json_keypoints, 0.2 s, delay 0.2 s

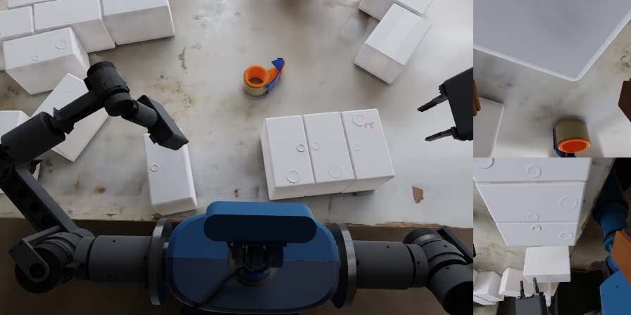R 316 -406 367, -4 48 -88, -100 -8 0, 68. L 360 200 181, 21 -25 -94, 79 61 2, 68. Camera -36 35 1100, 33 0 -94, 2 -100 1
{"right": {"points": [320.4, -463.7, 472.8, 359.3, -402.8, 367.4, 271.9, -410.2, 367.4]}, "left": {"points": [334.0, 230.2, 294.2, 394.6, 226.5, 181.7, 324.8, 172.9, 180.3]}}

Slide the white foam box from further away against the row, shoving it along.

{"right": {"points": [320.3, -463.8, 472.6, 359.3, -402.8, 367.2, 271.8, -410.3, 367.2]}, "left": {"points": [274.7, 296.7, 307.4, 326.2, 294.6, 190.4, 243.8, 263.8, 187.8]}}
